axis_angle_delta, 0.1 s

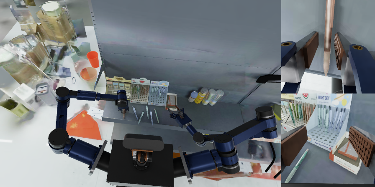R 416 -216 148, 83 49 -26, 50 -87 -1, 59. L 418 174 19, 7 3 -100, 13 -99 -2, 24. Camera -187 9 1272, 54 2 -84, 8 -100 2

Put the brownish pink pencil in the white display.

right position: 0.0 0.0 0.0; gripper: 6.0
left position: -0.1 0.0 -0.1; rotation: 0.00 -0.15 -0.99 0.3; gripper: 2.1
